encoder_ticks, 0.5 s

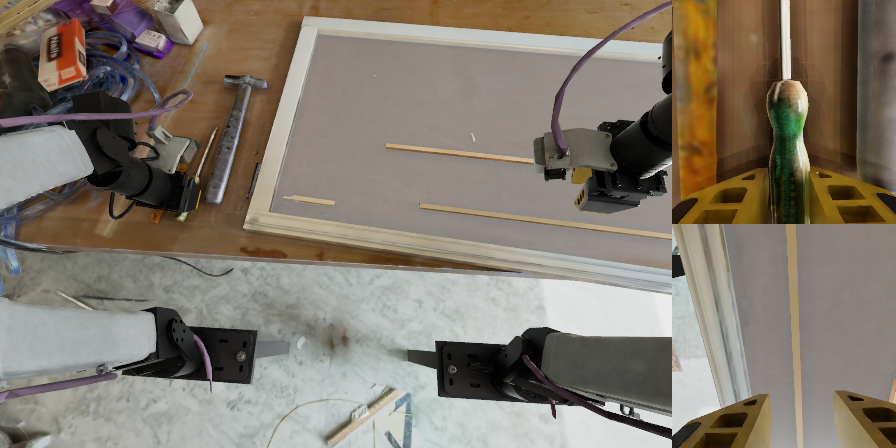R joints -18 89 72 -74 0 -102, 251 -330 127, -1 1 -100, 100 -10 -1, 32. L joints 17 88 43 -33 6 24, 267 315 15, 22 -4 -97, -13 -99 1, 19. Camera 27 -8 545, 35 6 -93, 5 -100 -4
1847,3056,2864,1210,2046,887,32,2244,3051,2539,1667,2113,2321,19

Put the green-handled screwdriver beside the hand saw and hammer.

1847,3056,2864,1210,2046,887,32,2245,3045,2535,1671,2112,2319,0
